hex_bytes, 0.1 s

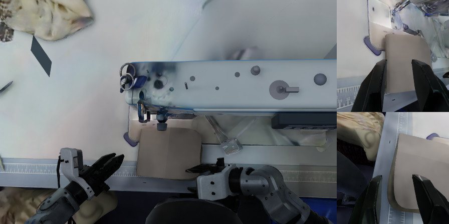R -32 797 -28, -84 54 0, -7 -12 99, 33. L -201 784 20, 59 50 64, 73 -67 -14, 28. Camera 861, -10 98 15, 99 10 0

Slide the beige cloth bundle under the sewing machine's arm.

7E6800828800800800962800800800800800800A76
